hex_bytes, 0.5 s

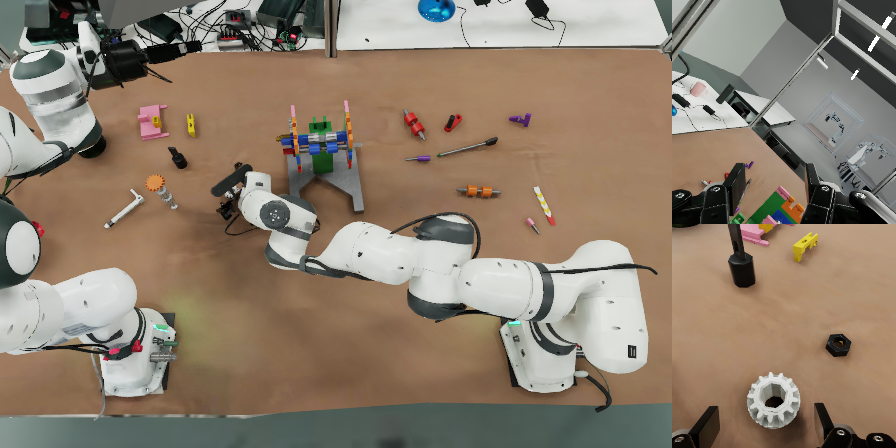R -310 1144 577, -49 71 51, 72 0 69, 79. L -299 682 700, 96 0 29, 22 -67 -71, 48. Camera 1172, 0 92 39, 100 0 0

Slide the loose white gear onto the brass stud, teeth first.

8058087FF8008008001088008008008008008006D4
